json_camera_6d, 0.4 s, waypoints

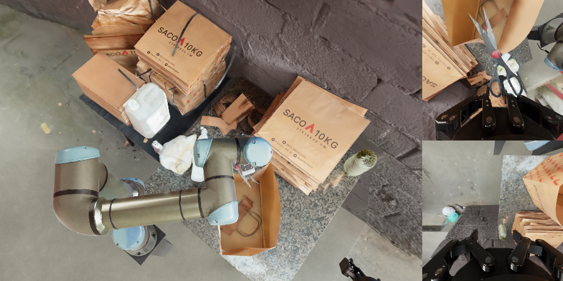R 451 388 994, 32 -6 95, -78 -59 23, 88. L 62 7 1156, -19 -7 98, -94 29 -16, 33. Camera 1499, 0 -35 -94
{"right": {"position": [0.451, 0.388, 0.994], "rotation": [-0.544, 0.806, 0.232, -0.776, -0.589, 0.225], "gripper": 0.088}, "left": {"position": [0.062, 0.007, 1.156], "rotation": [0.276, 0.954, 0.120, -0.943, 0.293, -0.159], "gripper": 0.033}}

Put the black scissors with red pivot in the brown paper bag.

{"right": {"position": [0.451, 0.388, 0.994], "rotation": [-0.544, 0.806, 0.232, -0.776, -0.589, 0.225], "gripper": 0.088}, "left": {"position": [0.108, 0.131, 1.149], "rotation": [0.225, 0.967, 0.120, -0.962, 0.241, -0.132], "gripper": 0.000}}
